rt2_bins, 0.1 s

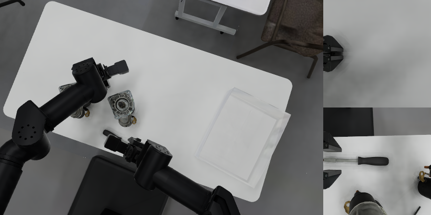R 336 13 80, 4 37 -93, 100 -8 1, 32. L 544 218 14, 1 0 -100, -73 -69 0, 8. Camera 430 -98 1156, 9 4 -99, 36 -93 0

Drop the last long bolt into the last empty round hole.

0 128 128 128 128 128 128 179 127 129 137 128 129 128 255
